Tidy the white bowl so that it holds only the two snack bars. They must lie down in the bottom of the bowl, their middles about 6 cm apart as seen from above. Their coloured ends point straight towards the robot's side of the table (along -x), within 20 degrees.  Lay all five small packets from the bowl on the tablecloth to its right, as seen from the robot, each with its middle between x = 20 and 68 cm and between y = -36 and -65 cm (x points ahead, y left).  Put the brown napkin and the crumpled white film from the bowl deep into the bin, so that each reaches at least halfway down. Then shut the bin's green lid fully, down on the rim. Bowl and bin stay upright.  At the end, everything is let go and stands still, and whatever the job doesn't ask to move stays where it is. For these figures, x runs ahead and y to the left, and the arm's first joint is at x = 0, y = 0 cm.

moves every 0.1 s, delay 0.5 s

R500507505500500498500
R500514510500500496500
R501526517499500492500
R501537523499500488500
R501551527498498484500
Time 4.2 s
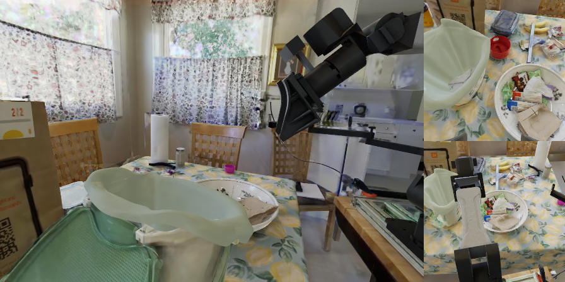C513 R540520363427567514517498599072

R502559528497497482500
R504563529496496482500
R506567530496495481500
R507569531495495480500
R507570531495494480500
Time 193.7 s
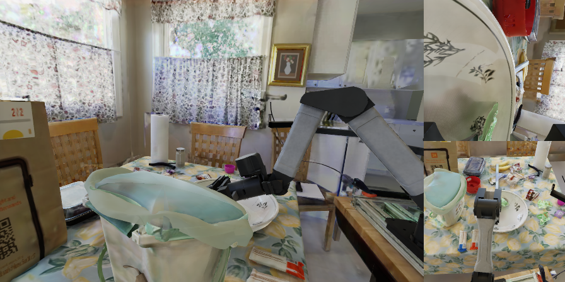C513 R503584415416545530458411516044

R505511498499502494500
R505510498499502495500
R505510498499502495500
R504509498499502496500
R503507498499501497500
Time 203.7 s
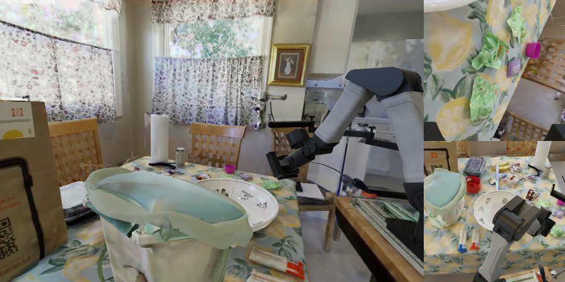C513 R580577460466567566472425561050

R491513426478513513500
R491515424478513513500
R491517422477514513500
R491518422476514512500
R490518423476515512500
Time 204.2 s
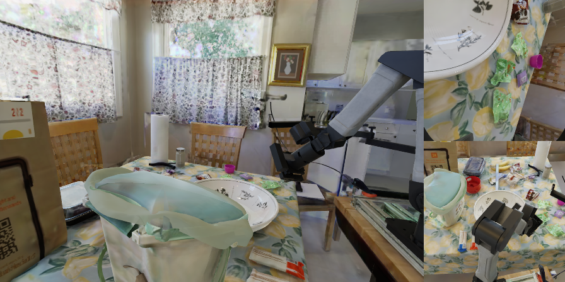C513 R575572437460570559485431571056

R490518425476515511500
R490518425476516510500
R490518428476516509500
R490517432476516508500
R489517437477516506500
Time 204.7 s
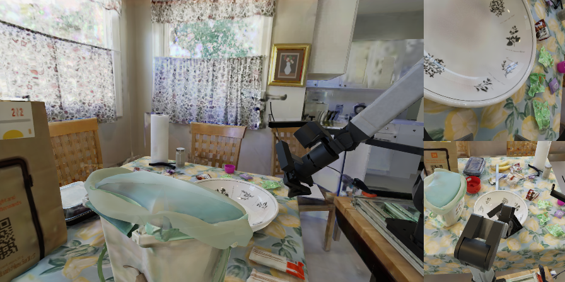C513 R568574408453575546502448586056

R488516440478516505500
R489515446480515503500
R490517451481514501500
R492516461484513500500
R490512468487511500500
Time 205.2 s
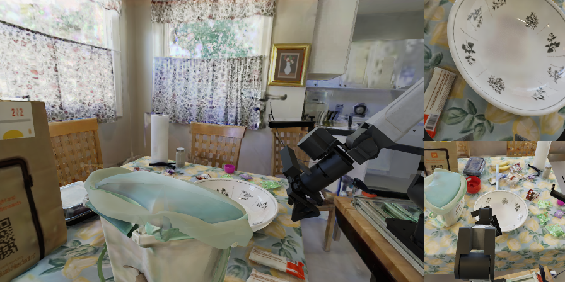C513 R562578380447579531515473595056

R490506481491509501500
R490503490494507501500
R489500496497505502500
R490500497498504501500
R490500497498503501500
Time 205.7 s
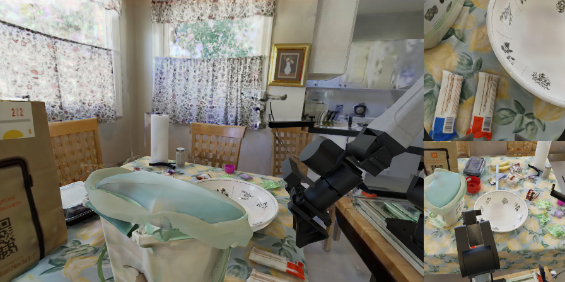C513 R558582360446582520525493596056

R490500497
R491499497
R494499498
R496499499
hold
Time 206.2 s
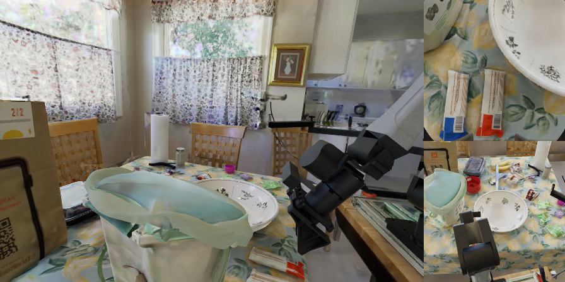C513 R558584357447583519531498595056

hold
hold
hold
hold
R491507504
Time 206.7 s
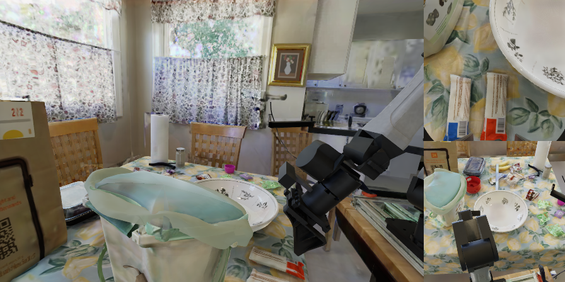C513 R556584356448583518533500595056

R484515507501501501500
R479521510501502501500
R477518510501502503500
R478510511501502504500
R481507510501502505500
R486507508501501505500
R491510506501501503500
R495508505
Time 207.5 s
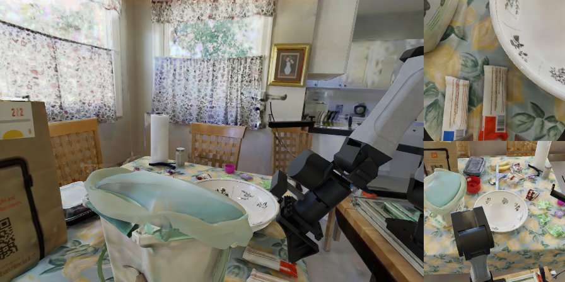C513 R553590357451585518533499594056

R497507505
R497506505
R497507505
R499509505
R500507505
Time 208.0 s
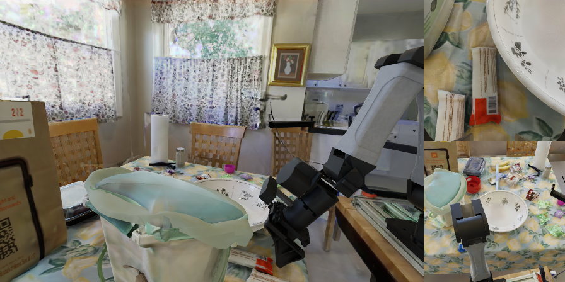C513 R548594359448583519535499594056

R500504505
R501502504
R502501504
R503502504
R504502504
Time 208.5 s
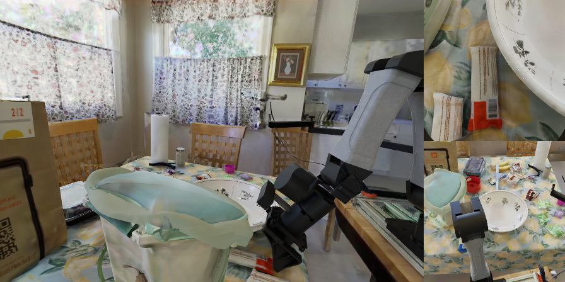C513 R547597359448583520535499594056

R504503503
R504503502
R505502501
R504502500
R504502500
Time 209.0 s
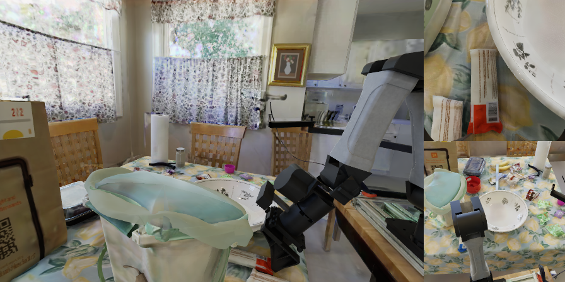C513 R546598359447582520535500594056

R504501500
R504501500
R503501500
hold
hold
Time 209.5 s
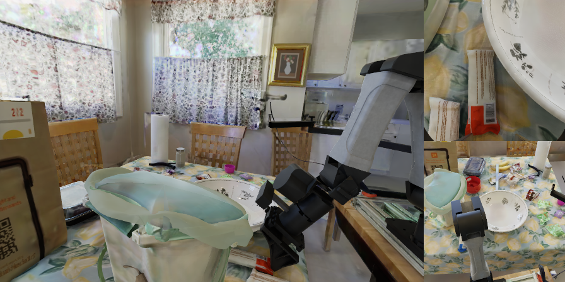C513 R546598360447582521536500593056

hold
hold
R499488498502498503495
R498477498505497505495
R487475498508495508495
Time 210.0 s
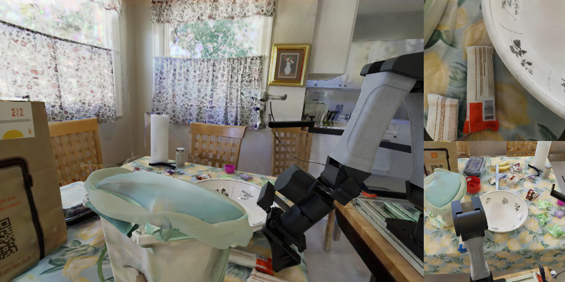C513 R547598360448583521535499594056

R474476499510495510500
R471488497510495508500
R468493499509496508500
R467495500507497508500
R471497501505498507500
R475498500504498507500
R478500499503498506500
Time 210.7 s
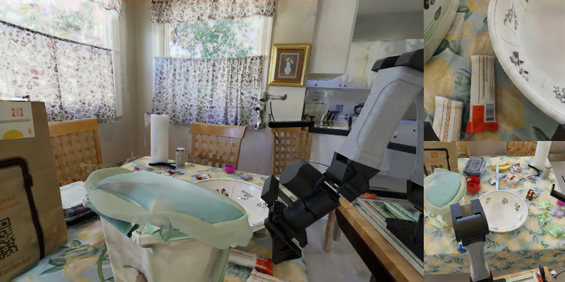C513 R545594360442578524532495595048

R481499498502498505500
R483500497501498504500
R486503497
R488507497
R491508497
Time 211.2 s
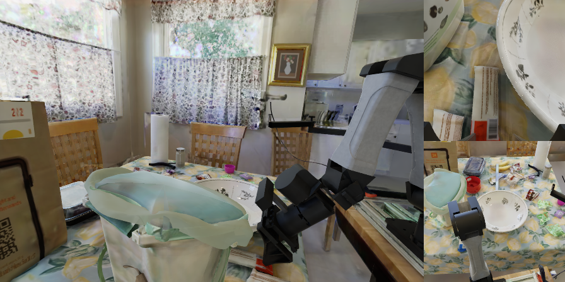C513 R540595361439574528530489595048

R494507497
R497506497
R499506497
R499505497
R500505498
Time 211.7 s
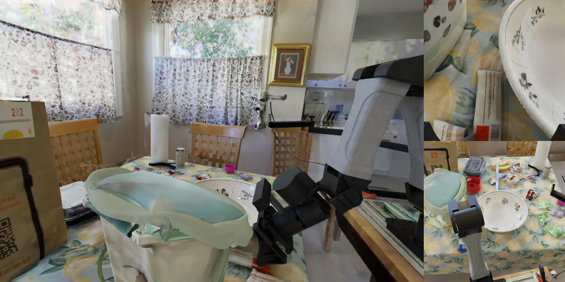C513 R536596361435571528530490595048

R501503499
R502502500
R503501500
R503501500
R503501500
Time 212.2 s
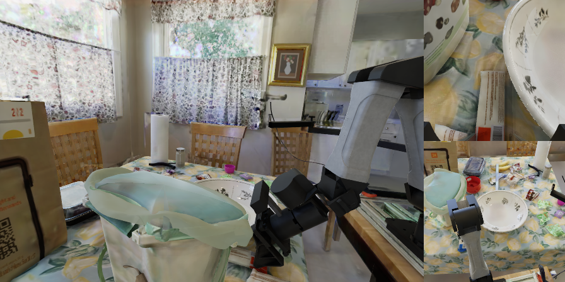C513 R534597361434570527529490595048

R503501500
R503501500
R502501500
hold
hold
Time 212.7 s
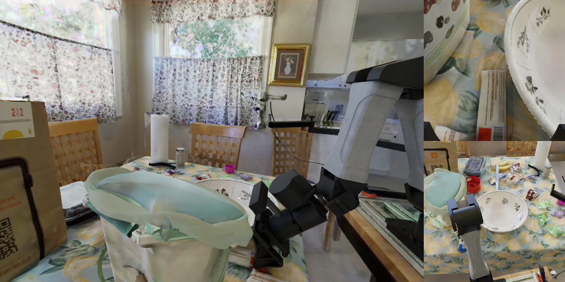C513 R534597361435571527529490595048

hold
R501501500
R501502500
R500502500500500500495
R500502500500500500495
R500502500500500500495
R500501501500501500493
R500502501500501500495
R500502501500501500495
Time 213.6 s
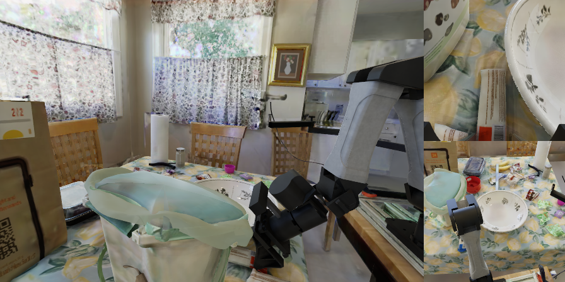C513 R535598361435571527528489595048

R502497500500501500507
R504493498
R512491494
R519490490
R525489486
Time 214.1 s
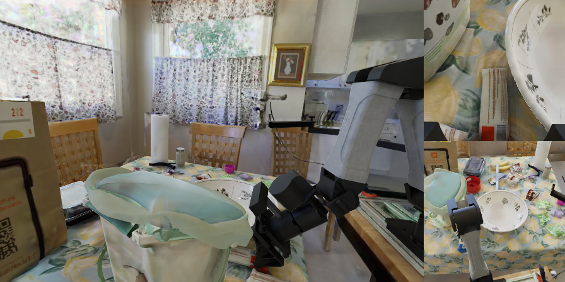C513 R535598360435571527528489595041

R525488485498500501507
R516489489498501503500
R506480492497502505500
R500472493497502507493
R500500500500500500495
R500500500500500500493
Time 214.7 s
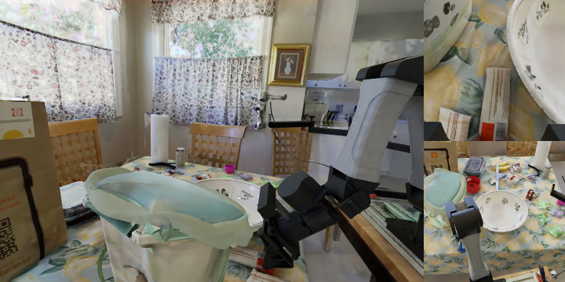C513 R539597359437572529528486595038

R501505500500500499493
R492491499499500505493
R487488499499500507493
R487488498499500507493
R487488498498500507493
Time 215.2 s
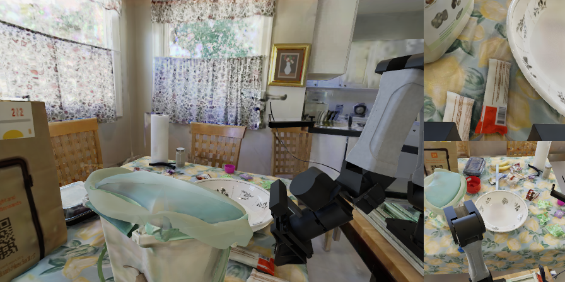C513 R546595356440575529527484595027

R487488498498500507495
R487488498498500507495
R488489497498499506495
R490492497498499505500
R493495497499499504500
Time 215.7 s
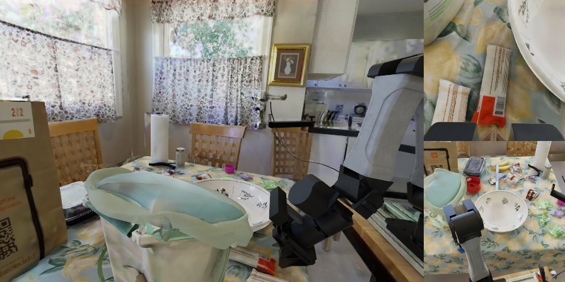C513 R549598357444577530526482595007

R495498497
R497499498499499502507
hold
hold
R502501499
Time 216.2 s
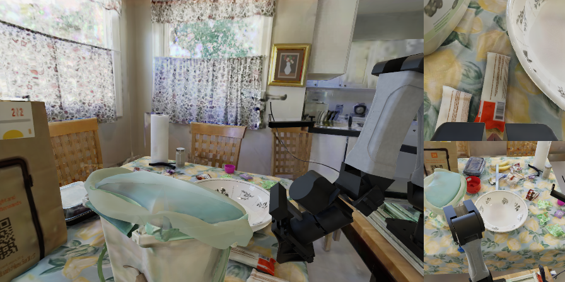C513 R547596357441575530527483595000

R503502500
R503502501
R502492501499502499540
R500483501498504499540
R494481502497505499539
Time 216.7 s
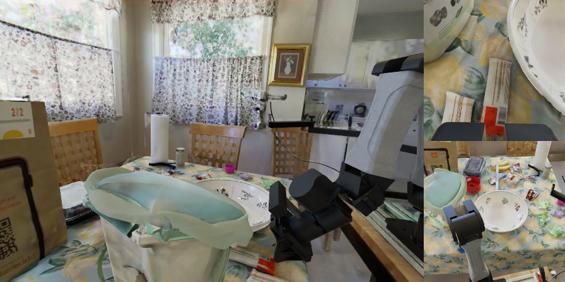C513 R545595356439573529527485595000

R489485503497506497518
R489493504497506496500
R493499505497506495500
R497503504497505494500
R498506504497505494500
R498507503498504494500
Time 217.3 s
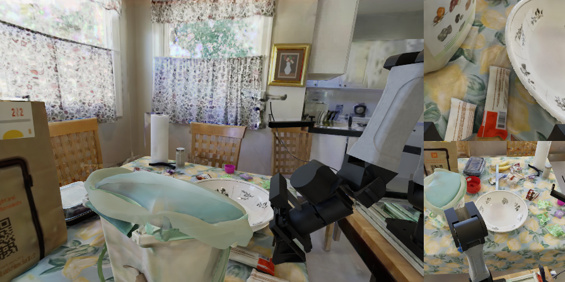C513 R542589356436572529528487595046

R498509503498504494500
R499510503498504494500
R499510503498504494500
R501510503498504494500
R503510502498503494500
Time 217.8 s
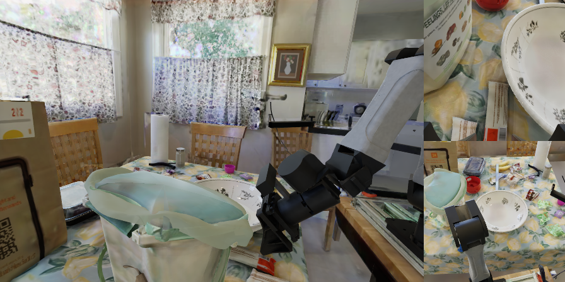C513 R536585357436571530533490594047

R505510502498503494500
R506510502499503494500
R505510501499502495500
R505510501499502495500
R504508501499502496500
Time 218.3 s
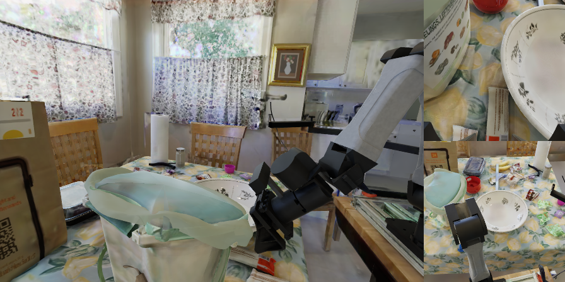C513 R534585358437572530534490593047

R503505501499502497500
R501502501
hold
hold
hold
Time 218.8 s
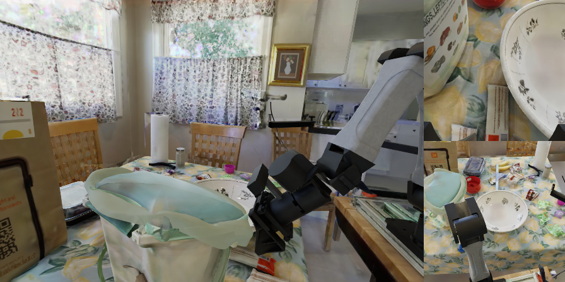C513 R534586358440574530535490593047

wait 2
R499508503
R499514505501501499500
R498515506
R494511504
R489505502501500505500
R488504501501499505500
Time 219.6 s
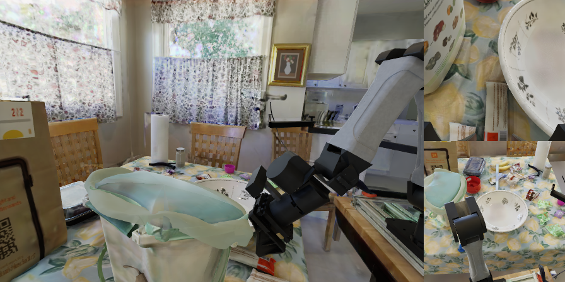C513 R535587358442575531536490593047

R489502501501499505500
R490501501501499505500
R489501501501499506500
R490503501501499505500
R492504501501499505500
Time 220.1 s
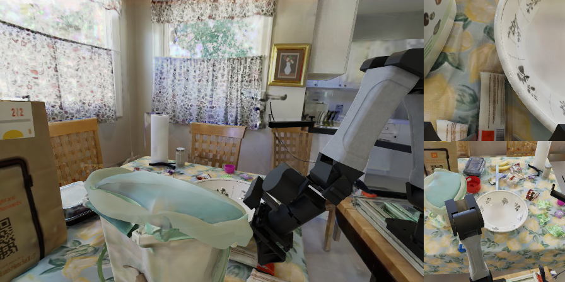C513 R538594360447579532537488592047

R493501501501499504500
R492498501501499505500
R493497501501499504500
R494497501501500504500
R495497501501500504500
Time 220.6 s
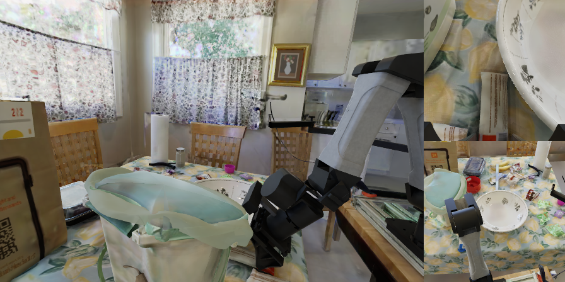C513 R537598360446578532537488592047

R495497501501499504500
R496498501
hold
R503501501
R505503501
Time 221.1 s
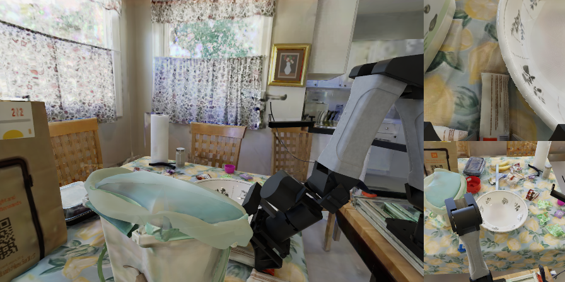C513 R536598360446578532537489592047

R506503501
R505502500
R503501500
hold
hold
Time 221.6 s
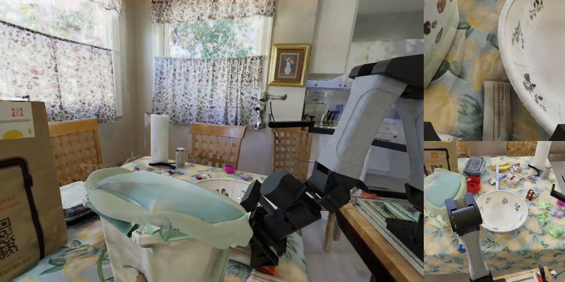C513 R533597360442575532538490592047

hold
R501502501
R501503501
R501503501500501499495
R500502501500501500495
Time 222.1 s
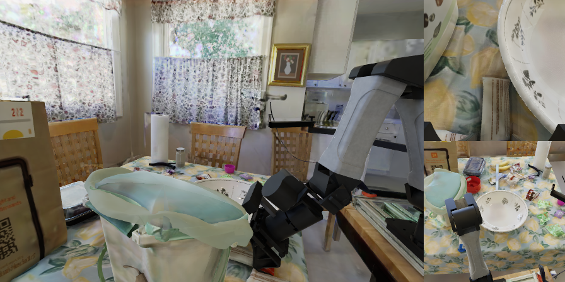C513 R535598360443575532537489592047

R499501501500501500495
R499500501500501500493
R499500501500501500495
R499500501500500500495
R499495500500498500507
R499490499500496500500
R499485498500494500500
R499481496500492500500
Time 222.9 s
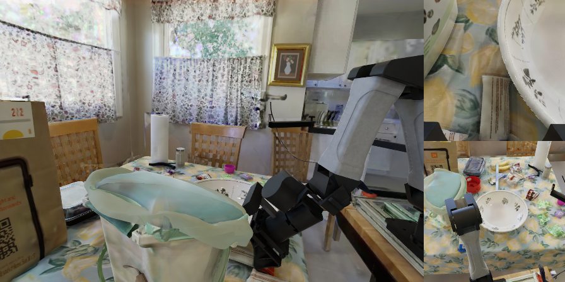C513 R535598360443576532537489592040

R501478493499492501500
R503479490499491501500
R507482489499491500500
R510484488499491499500
R510480489499491499500
R509476490499492499500
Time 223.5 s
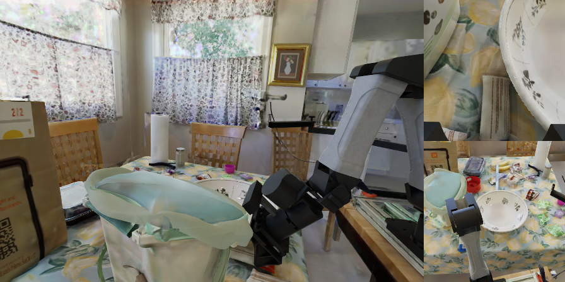C513 R535596360442576531534488593040

R507472490499492500500
R507472491499492499500
R508481492499493498500
R507489493499494497500
R506494494499496498500
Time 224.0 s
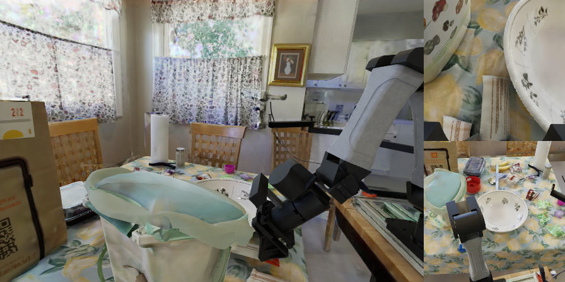C513 R537591359440575527528488595040

R504494494499496499500
R501493494499497500500
R501492495499497500500
R500493495
R499495496
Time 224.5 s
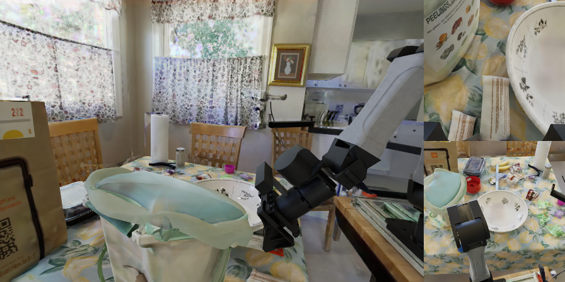C513 R538584358438575524523489597040

R499497497
R499499498
R498499499
R498498500
R498498500
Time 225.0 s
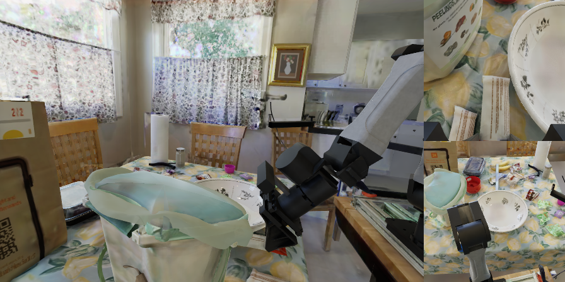C513 R539583357439576522521489597040

R498498500
R498498500
R498499500
R498499500
R498499500
R498499501
R498481501
R498464501
R496452504500499502500
R495452507500498502500
R500466518499498499500
R505479528499497495500
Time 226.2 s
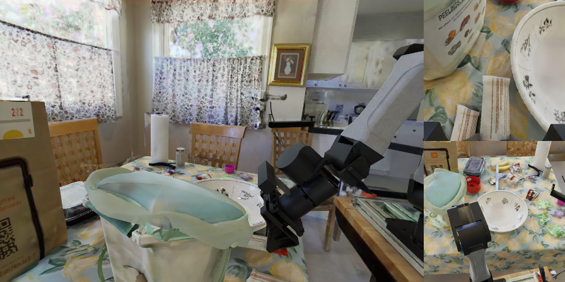C513 R539583357439577521520489597040

R505488541499498494500
R500491546499497496500
R495495551498496498500
R491501554497495498500
R489513556497494497500
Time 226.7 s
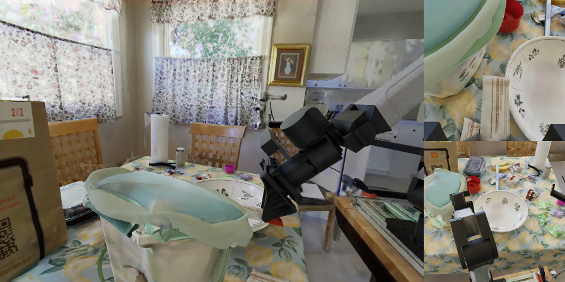C513 R535564359433571520519491598040

R489521557496494496500
R489528555496493497500
R487531556496494498500
R487539552496494498500
R485544550496495499500
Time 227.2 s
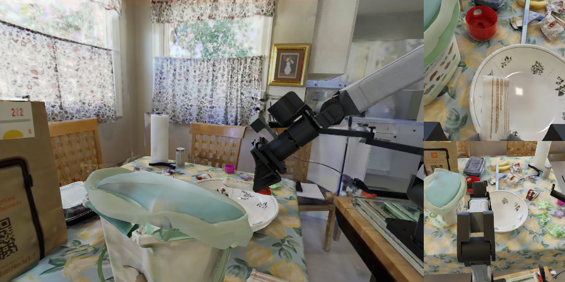C513 R533558381433572520521492597040

R486551543497495499500
R486554538498496500500
R488551525499496501500
R491546515500497502500
R493536508501498503500
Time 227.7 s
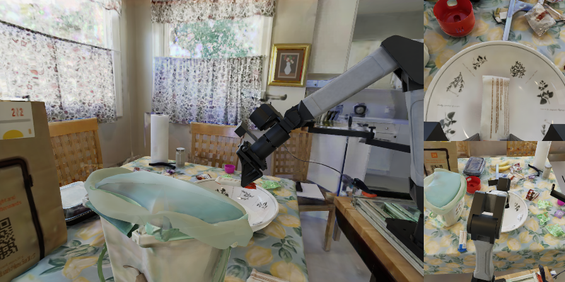C513 R529568405436575515519496598040

R493530508502499504500
R495528507502500503500
R499530505
R502527502
R504523501
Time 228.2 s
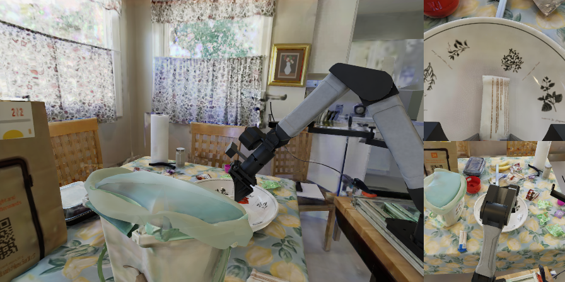C513 R528586414439579510516500599040

R505519500499500500516
R506518499499500500516
R507517498498500499511
R507513498
R504502500
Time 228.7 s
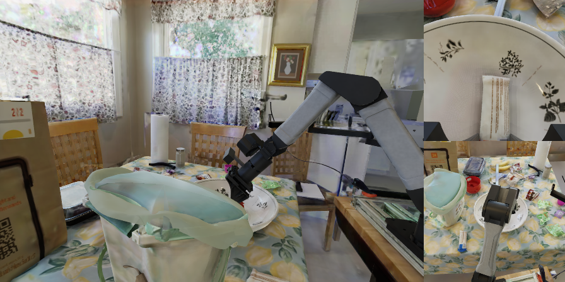C513 R525591416436576511515498599040

R502493500
R500483500
R500475500
R500470500
R500464500
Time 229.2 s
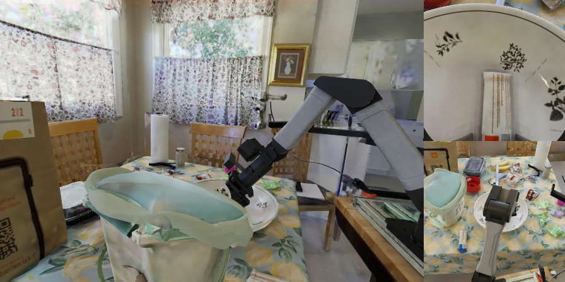C513 R525596416436576510515499599056

R498464501
R497467502
R498473502
R498476502
R497476503
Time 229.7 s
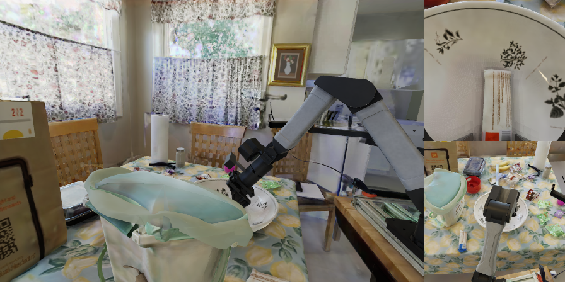C513 R526596415437577510515500599056

R496476503
R495476504
R495475504
R494477505
R495484504
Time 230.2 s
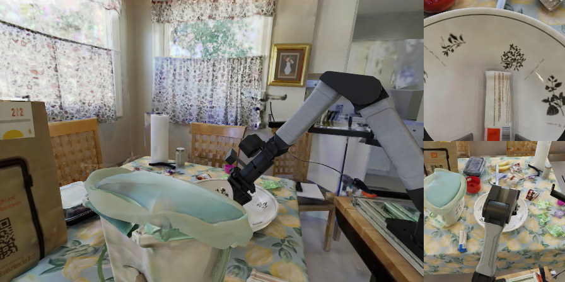C513 R527592415437577509515500599056

R498494502
R502503498
R503506497
R502505498
R501504499
